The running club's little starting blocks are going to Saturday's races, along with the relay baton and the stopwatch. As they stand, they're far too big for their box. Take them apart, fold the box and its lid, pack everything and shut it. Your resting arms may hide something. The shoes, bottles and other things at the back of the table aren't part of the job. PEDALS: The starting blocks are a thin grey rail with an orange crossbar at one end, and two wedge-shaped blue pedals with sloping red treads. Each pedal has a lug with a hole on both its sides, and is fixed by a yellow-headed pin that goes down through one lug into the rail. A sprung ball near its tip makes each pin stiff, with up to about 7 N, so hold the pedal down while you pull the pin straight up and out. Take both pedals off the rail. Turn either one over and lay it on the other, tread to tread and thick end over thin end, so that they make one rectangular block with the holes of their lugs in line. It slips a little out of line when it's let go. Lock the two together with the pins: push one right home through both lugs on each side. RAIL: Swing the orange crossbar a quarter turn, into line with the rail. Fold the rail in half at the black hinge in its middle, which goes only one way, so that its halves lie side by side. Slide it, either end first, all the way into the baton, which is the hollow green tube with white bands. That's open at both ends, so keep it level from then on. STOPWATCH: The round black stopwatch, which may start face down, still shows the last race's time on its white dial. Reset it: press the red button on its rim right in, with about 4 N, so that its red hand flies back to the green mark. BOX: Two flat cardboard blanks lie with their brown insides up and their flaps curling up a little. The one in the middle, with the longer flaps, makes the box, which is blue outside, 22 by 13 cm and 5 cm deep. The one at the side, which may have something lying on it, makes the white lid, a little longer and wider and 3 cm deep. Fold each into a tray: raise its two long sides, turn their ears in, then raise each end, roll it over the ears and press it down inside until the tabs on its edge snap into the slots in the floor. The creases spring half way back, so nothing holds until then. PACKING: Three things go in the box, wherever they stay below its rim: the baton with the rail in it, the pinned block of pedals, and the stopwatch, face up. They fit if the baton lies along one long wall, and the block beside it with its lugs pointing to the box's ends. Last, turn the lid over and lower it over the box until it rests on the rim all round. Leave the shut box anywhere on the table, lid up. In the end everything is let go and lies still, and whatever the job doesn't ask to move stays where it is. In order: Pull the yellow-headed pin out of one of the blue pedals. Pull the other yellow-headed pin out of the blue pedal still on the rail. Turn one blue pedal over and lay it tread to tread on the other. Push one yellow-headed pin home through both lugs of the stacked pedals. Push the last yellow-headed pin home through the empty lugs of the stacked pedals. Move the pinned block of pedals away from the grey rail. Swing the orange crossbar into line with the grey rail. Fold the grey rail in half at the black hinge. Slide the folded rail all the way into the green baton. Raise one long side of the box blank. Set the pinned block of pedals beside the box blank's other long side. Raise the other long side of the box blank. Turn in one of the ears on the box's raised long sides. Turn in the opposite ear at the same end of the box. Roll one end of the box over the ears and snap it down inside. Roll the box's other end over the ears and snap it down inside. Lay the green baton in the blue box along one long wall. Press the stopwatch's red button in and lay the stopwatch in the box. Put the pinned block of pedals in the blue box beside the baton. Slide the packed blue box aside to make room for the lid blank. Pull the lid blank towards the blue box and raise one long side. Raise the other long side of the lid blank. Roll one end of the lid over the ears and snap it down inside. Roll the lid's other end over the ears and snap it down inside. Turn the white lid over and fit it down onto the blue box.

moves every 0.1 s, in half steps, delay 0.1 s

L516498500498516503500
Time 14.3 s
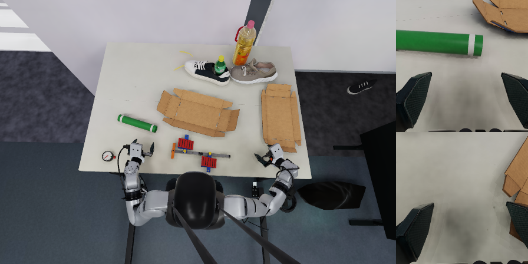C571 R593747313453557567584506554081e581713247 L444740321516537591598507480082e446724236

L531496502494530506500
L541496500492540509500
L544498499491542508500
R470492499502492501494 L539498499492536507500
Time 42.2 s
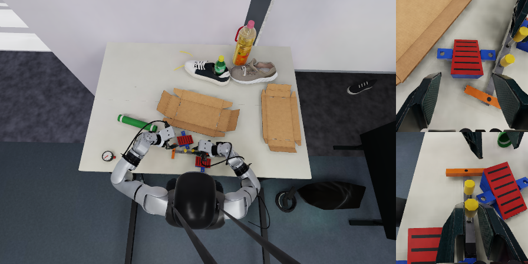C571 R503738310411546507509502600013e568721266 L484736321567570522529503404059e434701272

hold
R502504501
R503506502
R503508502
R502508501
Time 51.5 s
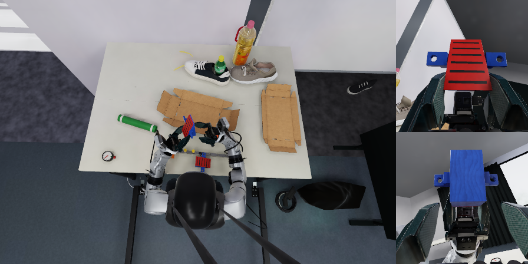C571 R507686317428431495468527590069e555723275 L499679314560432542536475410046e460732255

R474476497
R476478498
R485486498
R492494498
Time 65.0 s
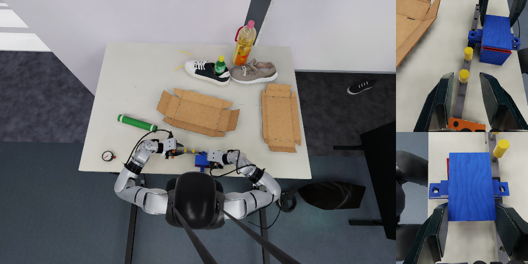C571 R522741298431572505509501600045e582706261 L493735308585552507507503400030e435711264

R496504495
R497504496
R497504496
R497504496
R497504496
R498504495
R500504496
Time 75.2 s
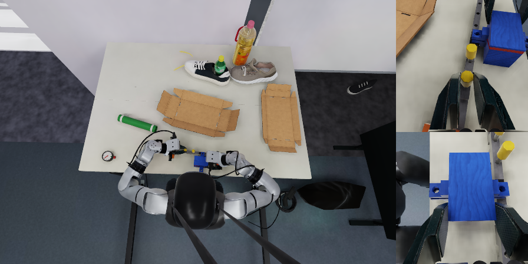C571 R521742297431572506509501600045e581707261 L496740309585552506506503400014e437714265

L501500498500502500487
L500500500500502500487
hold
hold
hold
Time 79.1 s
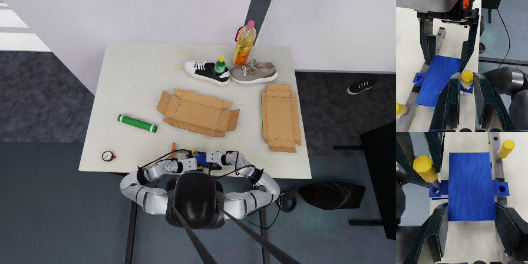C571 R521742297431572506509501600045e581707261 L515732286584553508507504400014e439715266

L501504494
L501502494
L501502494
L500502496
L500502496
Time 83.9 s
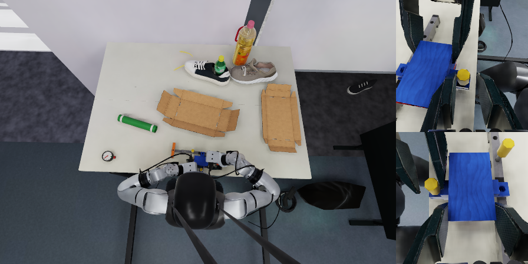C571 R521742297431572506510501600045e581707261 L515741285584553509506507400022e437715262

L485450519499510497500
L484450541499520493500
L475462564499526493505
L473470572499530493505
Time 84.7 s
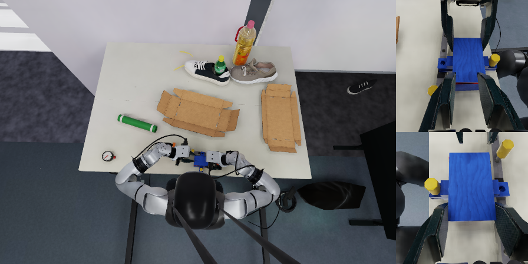C571 R521742298431572506509501600045e581707261 L507734299583554489485502401025e437708271

L487484539503516495500
L490484534506512494500
L497484521507508495500
L499490518507508495505
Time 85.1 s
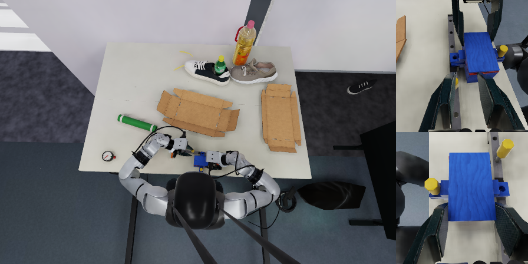C571 R521742298431572506510501600045e581707261 L504734304582553481478500403025e439707276

L500492516507508495505
L500494521508508493500
L501494519508508493500
L501492519507508495500
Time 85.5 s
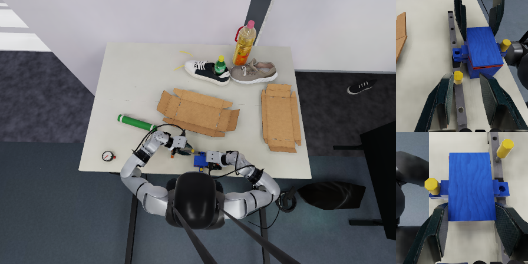C571 R521742298431572506510501600045e581707261 L503735306582553478475500403029e441708277

L501492519507506495500
L503488515507504495500
L506486510508504493500
L507482508510504494500
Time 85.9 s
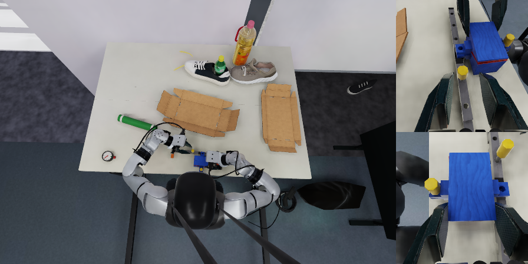C571 R521742298431572506510501600045e581707261 L502737308581553477473499404029e442708278

L508482507510504494500e499490506
L508482507508504493500
L508482507508502493500
L507484504504502493500
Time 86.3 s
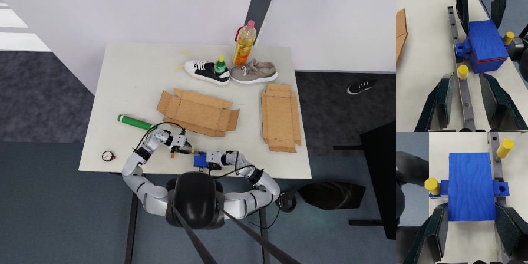C571 R521742298431572506510501600045e581707261 L502736308581554476471501404029e442708279

L504488505
L503492504
L501496503
hold
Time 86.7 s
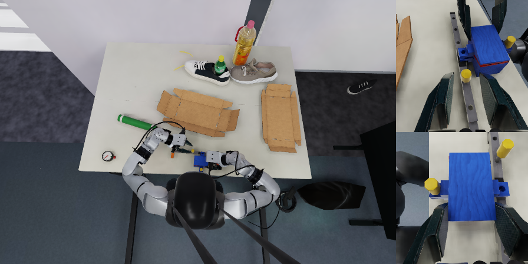C571 R521742297431572506510501600045e581707261 L503735309582552477471504404029e442707279

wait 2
L504510497
L509518496
L510522494
L507524495
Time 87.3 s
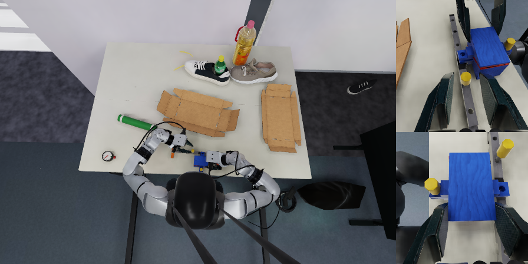C571 R521742297431572506510501600045e581707261 L504735308583551476470504405029e443708279

L505522496
L506522497
L505522498
L504522497
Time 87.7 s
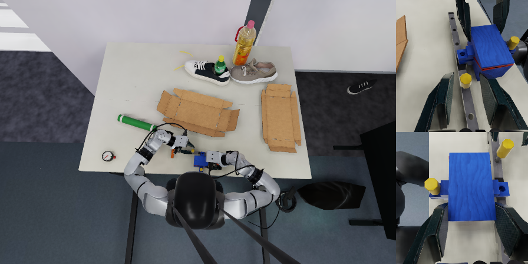C571 R521742297431572506510501600045e581707261 L505738308583551476471504405029e444709279

L501518498
L499512497
L499508497
L499508497
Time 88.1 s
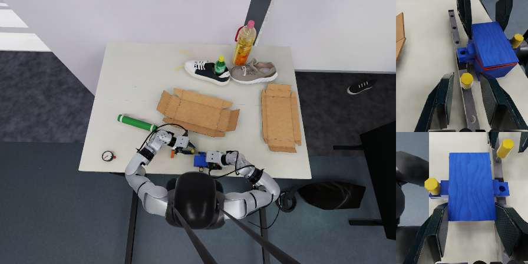C571 R521742297431572506510501600045e581707261 L506739308583551477471504404029e444710279

L499508497501500503470
L499508497501500503470
L499504497501502503485
L499504497501500503487
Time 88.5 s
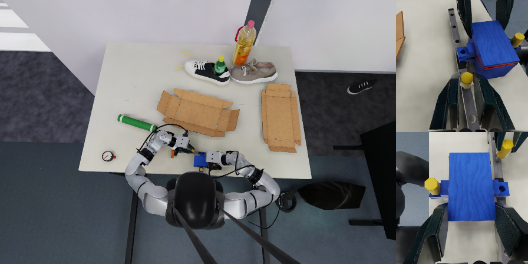C571 R521742297431572506510501600045e581707261 L506740307583551477471504404014e444710279

L498504499499500502487
L500502500499500502487
hold
hold
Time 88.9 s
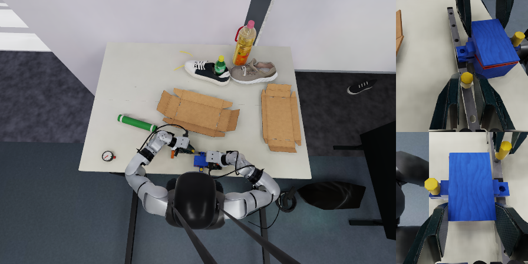C571 R521742297431572506510501600045e581707261 L506740307582552477471504404014e444710279

hold
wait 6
L500488500
L500478500
L501464498
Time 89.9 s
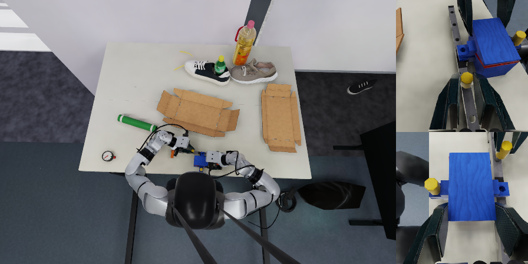C571 R521742297431572506510501600045e581707261 L506740308581553477471503404014e444710279

L503454499
L504438497
L504428497
L525446480499496497490
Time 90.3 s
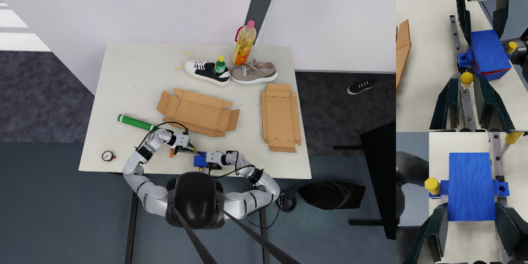C571 R521742297431572506509501600045e581707261 L506733308581554477471504404014e443707280

L543472464497494496490
L537490468497494496490
L533502477
L533510486
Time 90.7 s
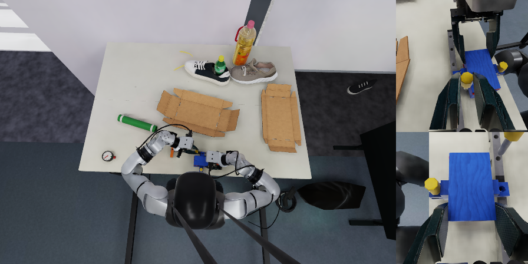C571 R521742297431572506509501600045e581707261 L511728304582554479473504404014e442705280

L535514487
L523512492
R498500495 L512514495
R499500490 L506516497
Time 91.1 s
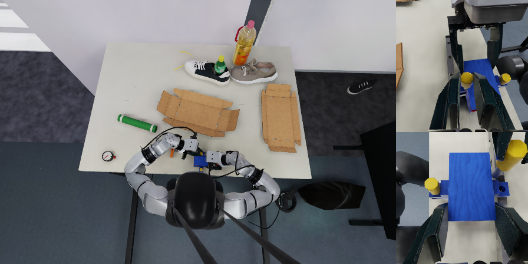C571 R521742297431572506509501600045e582707261 L516730302583552479474503404014e444708281

R499500486 L505518496
R501500489 L503516499
R501500489 L501508498
R501500487 L500504500
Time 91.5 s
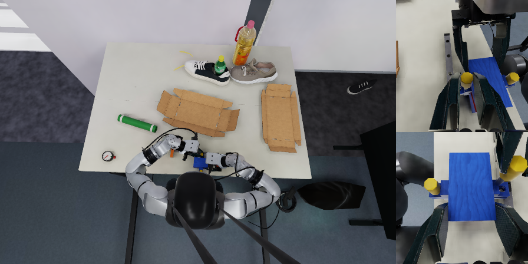C571 R520742295430572506509501600045e582707259 L517732301583552479473503404014e445709281

R500500484 L500504500
R499500486 L500504500
R499500490 L498506499
R499500493 L497506501
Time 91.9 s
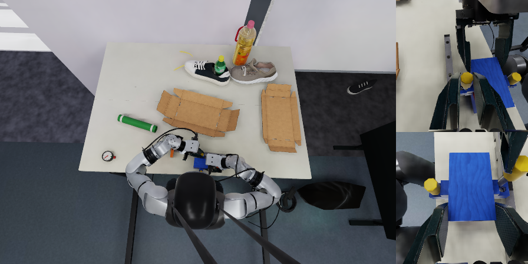C571 R521742295431572508511499599045e582707258 L517732301583552479473504404014e445709281

R499500493 L497504501
R499500493 L497504501
R499500493 L497504501
R498500492 L497504501
R499500493 L497504501
R498500495 L497504501
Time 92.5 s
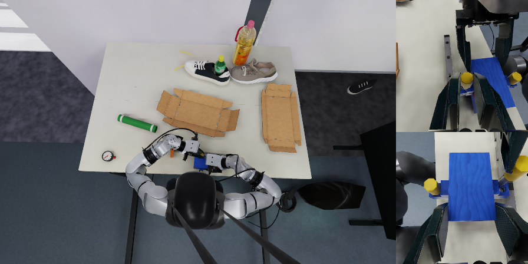C571 R520742294431572506510501600045e582707258 L517733301583552479474503404014e445709281

R502502505 L503496499
R503502506 L503494499
R502502505 L503494499
R500500504 L503494499
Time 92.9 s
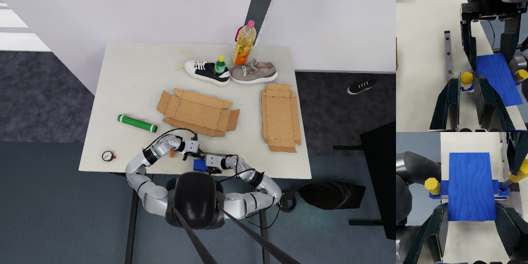C571 R520742293430572505509502600045e582707258 L516733301582553479474503403014e445709280

R501500503 L502496501
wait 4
L503500499
L506502497
L506502497
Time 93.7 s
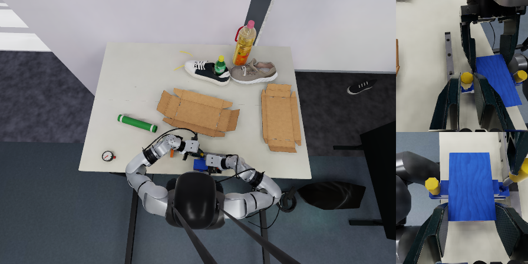C571 R520742293430572505509501600045e582707258 L517733301583553480474503404014e445709281

L504502497
hold
L499504497
L499504497
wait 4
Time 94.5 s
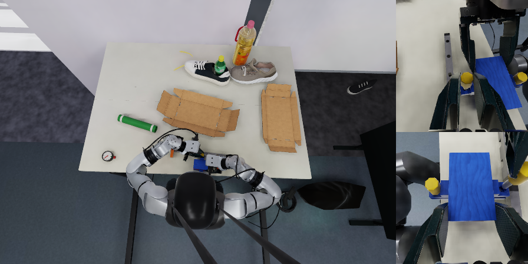C571 R520742293430572505509501600045e582707258 L517733301583552479474503404014e445709281

L500504500
L500508500
L500510500
L499512502
L499514502
L497516501
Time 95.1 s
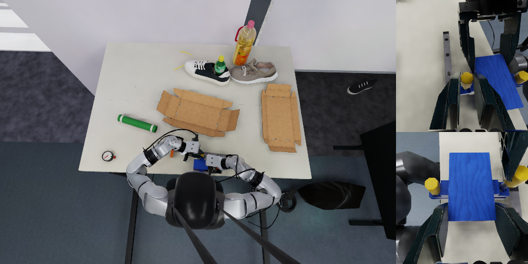C571 R520742293430572505509501600045e582707258 L517734301583552479474503404014e445710280

L497514501
L496516503496498503490
L497520505494498503490
L498516503494498503490
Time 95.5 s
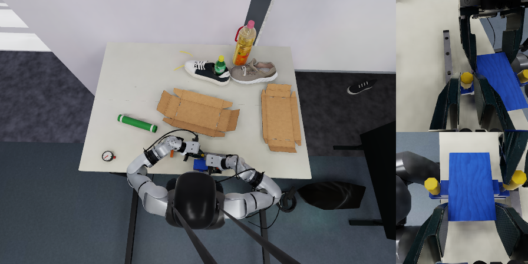C571 R520742293430572505509501600045e582707258 L518736301583552479474503404014e446711280

L496516503
L496518503
L496518503
L496520503496498503490
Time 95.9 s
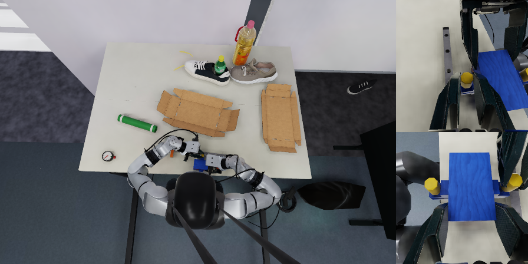C571 R520742293431572506509501600045e582707258 L518738301583552478474501404014e447712280

L496518503
L496514503
L496508503
L496508503
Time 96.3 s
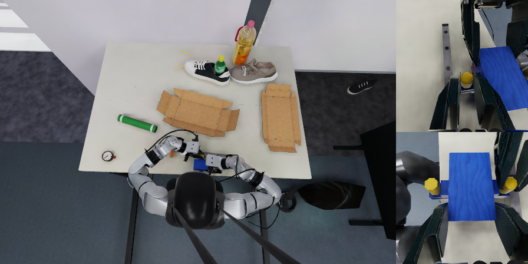C571 R520742293431572506510501600045e582707258 L518740301583551477474500404014e447712280

L496508503
L496508503
L496508503
L496508503
L496508503
L496508503
L497506501500498504507
L499504502501498503500
L499502502499498502514
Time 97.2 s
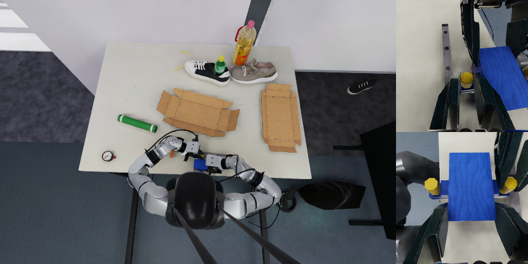C571 R520742293431572506510501600045e582707258 L518740301583551477473500404014e447712280

L501500503500500500506
R502502501501502498516 L497476501
R502502501501502498516 L493456501
R519478499501502498513 L480454491503496504514
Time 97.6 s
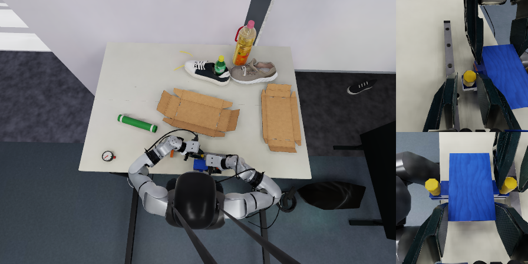C571 R520741293430571506509501600052e583706258 L517740302582553479475500403020e446712280

R539454497 L470464476504492509515
R535454495 L475478475504494509508
R532448495 L472486468504494514521
R539440497 L463492463506488517521
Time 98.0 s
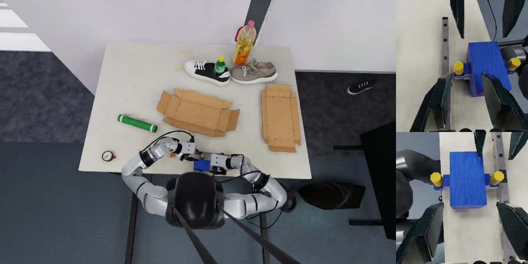C571 R526735293432573507510500599059e585701255 L511735299579559484479501402039e441707278

R535448499e513444473 L466492467505490516511
R517468503e508464486 L474492469506492515513
R503486504 L475492472505492512512
R501498503 L478496478504494509508
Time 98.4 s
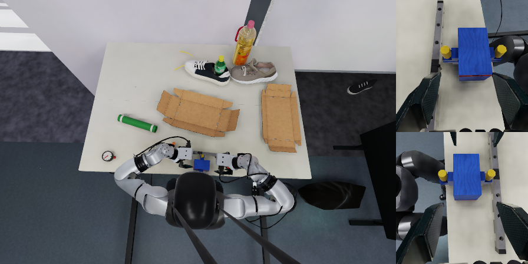C571 R530728292431572507509499600059e587693251 L505735295572568492486503401063e436703274

R503500502 L492494486
R503500502 L501494494
R503502502 L500498496
R503502502 L512514495
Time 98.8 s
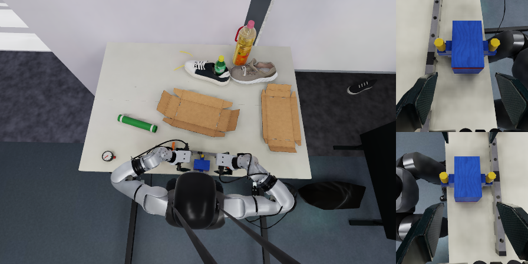C571 R530728292431572506509500600059e587693251 L503735293570571494488504401068e434702272

R504502500 L521526496
L525534496
L519530499
L514524499
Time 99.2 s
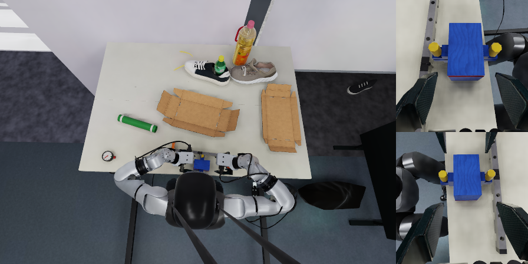C571 R531728292431572507510500600059e587693251 L507739292571570493487503401068e436705273

L512518500
L512514500
L512514500
Re502488501 L512512500
